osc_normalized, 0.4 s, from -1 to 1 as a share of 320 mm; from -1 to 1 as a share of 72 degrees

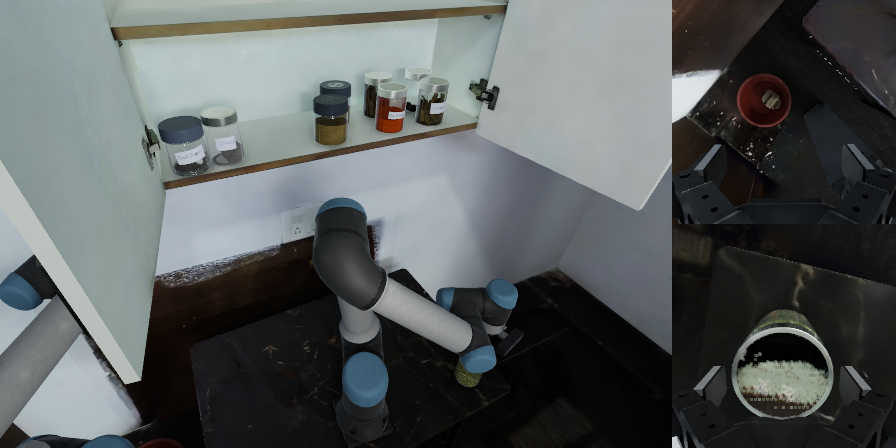R 9 -679 124, 1 -1 -100, -34 94 -1, 85. L 334 303 320, -1 0 -100, -66 -75 0, 85. Camera -432 -77 1099, 75 -26 -61, -32 -95 0

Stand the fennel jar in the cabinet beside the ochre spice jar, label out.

[0.000, 0.000, -0.074, 0.000, 0.000, 0.000, -1.00, 0.000, 0.000, 0.000, 0.000, 0.000, 0.000, -1.00]
